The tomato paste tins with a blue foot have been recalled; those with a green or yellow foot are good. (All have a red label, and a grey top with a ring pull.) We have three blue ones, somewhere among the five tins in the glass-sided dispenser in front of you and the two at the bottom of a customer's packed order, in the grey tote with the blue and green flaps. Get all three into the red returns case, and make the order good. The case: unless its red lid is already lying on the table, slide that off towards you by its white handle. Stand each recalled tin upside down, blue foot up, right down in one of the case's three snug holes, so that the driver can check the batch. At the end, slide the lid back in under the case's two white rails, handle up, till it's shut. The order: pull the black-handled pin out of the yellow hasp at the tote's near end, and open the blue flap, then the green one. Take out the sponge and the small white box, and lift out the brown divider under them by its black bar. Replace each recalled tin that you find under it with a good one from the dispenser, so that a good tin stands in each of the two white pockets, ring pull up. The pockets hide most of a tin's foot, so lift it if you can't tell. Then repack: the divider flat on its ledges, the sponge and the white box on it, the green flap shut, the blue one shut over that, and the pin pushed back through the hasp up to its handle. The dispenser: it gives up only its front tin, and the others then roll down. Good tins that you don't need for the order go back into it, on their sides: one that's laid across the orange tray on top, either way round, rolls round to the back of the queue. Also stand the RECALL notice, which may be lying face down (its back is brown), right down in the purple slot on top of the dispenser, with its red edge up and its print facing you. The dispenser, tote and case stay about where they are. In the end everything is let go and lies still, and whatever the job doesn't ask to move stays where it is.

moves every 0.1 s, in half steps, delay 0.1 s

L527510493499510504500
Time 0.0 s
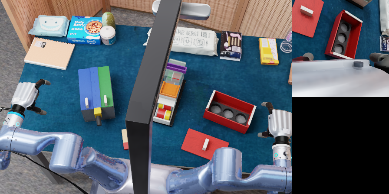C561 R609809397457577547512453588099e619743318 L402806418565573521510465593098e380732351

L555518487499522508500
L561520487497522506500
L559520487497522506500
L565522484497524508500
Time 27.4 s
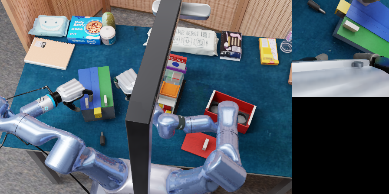C561 R475816430464593500443478579045e568779382 L435825421544586473573484566047e385737372

R483520476502488504500e506494501
R486514484504488501500
R490512487504490500500
R495510491502494500500
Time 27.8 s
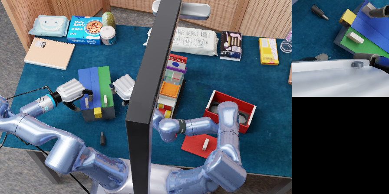C561 R472819426462592499438475574045e570780381 L435825421544586473573484566047e385737372

R493508491500496502500
R493508491500496502500
R493510491502494502500e499490506
R493510491e497486508
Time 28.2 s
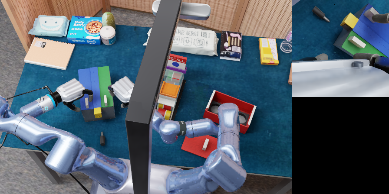C561 R470820424460592498436474572045e570781381 L435825421544586473573484566047e385737372

R495506495
hold
hold
hold
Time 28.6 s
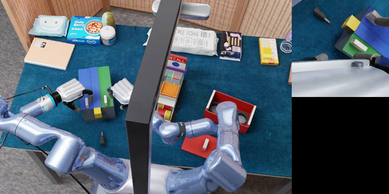C561 R470821423461592498435473571045e569779381 L435825421544586473573484566047e385738372

hold
L502524500
L504548500
L496540497
L486522498
L487502496491492491500
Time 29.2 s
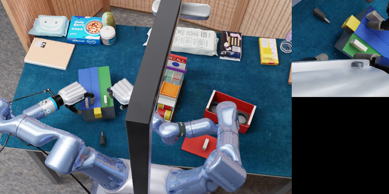C561 R470822423461592498435473571046e569779382 L435831422544586473573483566047e385743372

L493494491484484484500
L493488493481478480500
L497488490479476476500
L495490491481476476500
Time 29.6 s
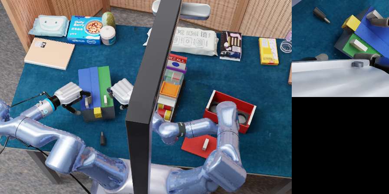C561 R470822423461592498435473571046e569779382 L434830421557576470563483576047e384744371

L495490491481476476500
L495490491481476474500
L495492491483476474500
L495494491483476476500
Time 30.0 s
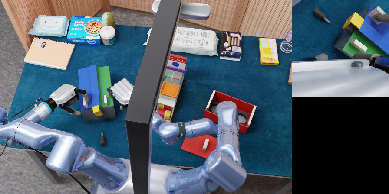C561 R470822423461592498435473571046e569779382 L433827420575560472545484588048e383745368

L495494489483476474500
L493494489485476474500
L493496491485474474500
L493496491484474472500
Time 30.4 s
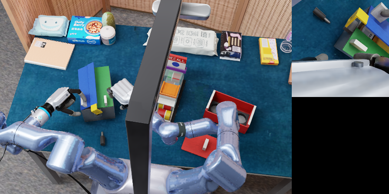C561 R470822423461592498435473571046e569779382 L432825419589542481527487596048e381747364

L493498491486476471500
L493498491489476473500
L491498491489474473500
L491500493488474471500
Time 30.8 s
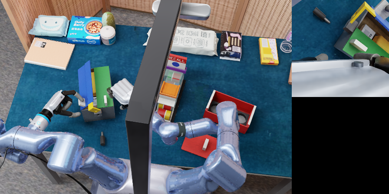C561 R470822423461592498435473571046e569779382 L431823418597522495507492599048e380751360

L493500493490476469500
L493500493492476471500
L491502493492474471500
L491502495492474469500
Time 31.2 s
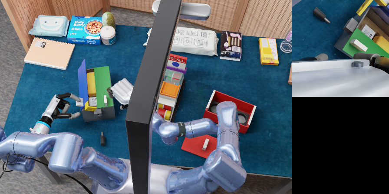C561 R470822423461592498435473571046e569779382 L429823417599501512488499599048e380757355

L491504495492474471500
L483508494493480479500
L477510493494484485500
L471516493497488492500
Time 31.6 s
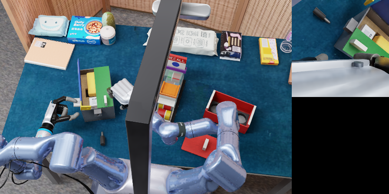C561 R470822423461592498435473571046e569779382 L427824416595484528473507596048e380762350

L471520493497490494500
L471524495496490497500
L473528495496490497500
L475526481496492497500
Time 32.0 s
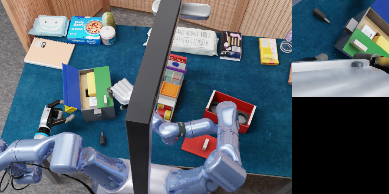C561 R470822423461592498435473571046e569779382 L421828415592481535467511594048e381765348

L476522471
L485512476
L491506477
L491502475
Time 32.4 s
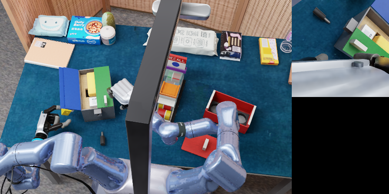C561 R470822423461592498435473571046e569779382 L417831411591481538464513592048e381767345

L491506475
L494504481
L496502482
L494502483
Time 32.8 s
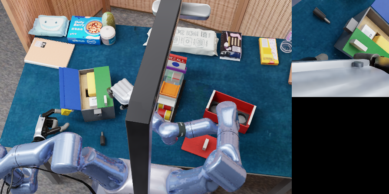C561 R470822423461592498435473571046e569779382 L416831408591481538464513592048e381767343

L494504483
L496504484
L496502486
L499500492
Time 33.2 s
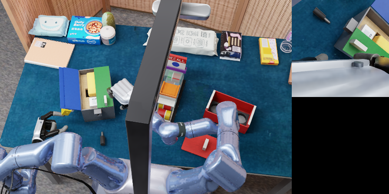C561 R470822423461592498435473571046e569779382 L415832405591481538464513592048e381768341

L500500496
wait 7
R472508503
R442514505500498500500
R434514500
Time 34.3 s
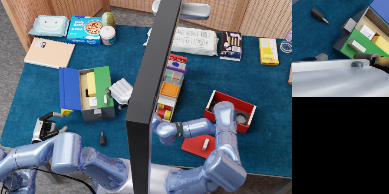C561 R466823424461592499435473571046e566780382 L415832404591481538464513592048e381768341

R452510502e449486512
R466508502e459478513
R486524504
R500544500
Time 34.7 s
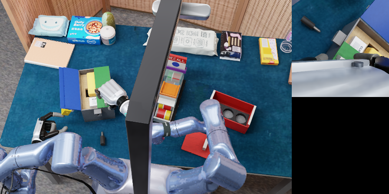C561 R457825424460592498434473570046e556779383 L415832404591481538464513592048e381768341

R508542499
R510530501e495492505
R512510503495500507500e505482509
R515494506493500511500
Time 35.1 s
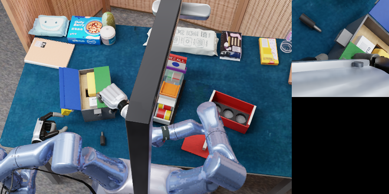C561 R458832423459591496434473571046e556781382 L415832404591481538464513592048e381768341

R515482506487504522500
R512482501481504528500
R514482502480504531500e538502495
R517482506480504531500e536498496
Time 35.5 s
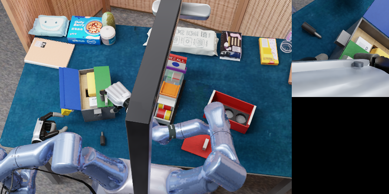C561 R460829424444582487441471575046e562781382 L415832404591481538464513592048e381768341

R521486506481506528500
R523488503479506529500
R525490503477508529500
R525492505477508529500
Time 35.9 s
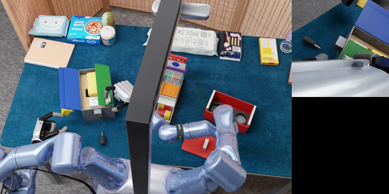C561 R463826424426564478450471582046e569783379 L415832404591481538464513592048e381768341

R525494505477508529500e527508487
R525498503477508527500e523504489
R529502505479510525500
R529504505477510525500
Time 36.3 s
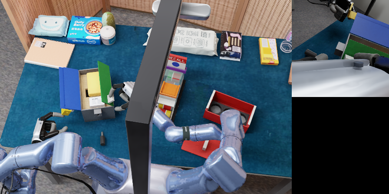C561 R467824424413542474461476589046e575786376 L415832404591481538464513592048e381768341

R531508504478508519500
R533512504482508514500
R533516504483508512500
R531520504483506510500e516494498
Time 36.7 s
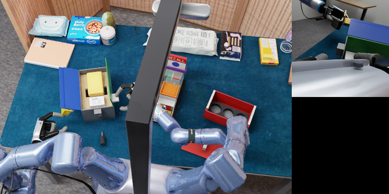C561 R473825425407525474470485594046e579788372 L415832404591481538464513592048e381768341

R529526503485506508500e512494499
R527528505489506507500
R529524490491504507500
R532522480495502505500
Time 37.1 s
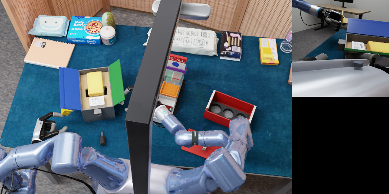C561 R479830426404516476475493596046e582789370 L415832404591481538464513592048e381768341

R522512483
R518506486
R518502484e514492498
R520504483e514490500
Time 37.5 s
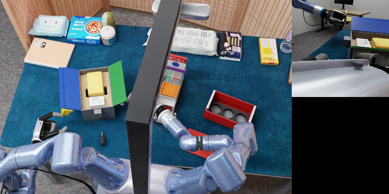C561 R483832422404514476475494597046e585790367 L415832404591481538464513592048e381768341

R515502488
R511500489
R513502490
R513502490
